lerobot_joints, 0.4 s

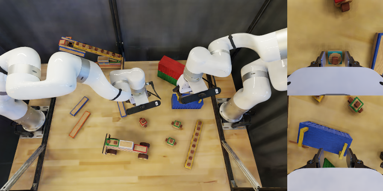R joints 172 34 -185 20 -4 54 -114, 62 -270 156, 0 0 -100, -26 97 0, 47. L joints 1 36 7 78 -7 41 88, 81 -34 18, 1 0 -100, -26 97 0, 44. Camera -350 -63 988, 44 0 -90, -4 -100 -2
{"right_j1.pos": 172.3, "right_j2.pos": 33.9, "right_j3.pos": -185.4, "right_j4.pos": 20.2, "right_j5.pos": -4.4, "right_j6.pos": 54.0, "right_j7.pos": -114.3, "right_grip.pos": 53, "left_j1.pos": 1.0, "left_j2.pos": 36.2, "left_j3.pos": 7.0, "left_j4.pos": 78.1, "left_j5.pos": -7.4, "left_j6.pos": 40.5, "left_j7.pos": 87.8, "left_grip.pos": 49}

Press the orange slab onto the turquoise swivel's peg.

{"right_j1.pos": 172.3, "right_j2.pos": 33.9, "right_j3.pos": -185.4, "right_j4.pos": 20.2, "right_j5.pos": -4.4, "right_j6.pos": 54.0, "right_j7.pos": -114.3, "right_grip.pos": 54, "left_j1.pos": 0.9, "left_j2.pos": 35.3, "left_j3.pos": 7.0, "left_j4.pos": 77.8, "left_j5.pos": -7.2, "left_j6.pos": 41.2, "left_j7.pos": 87.6, "left_grip.pos": 55}
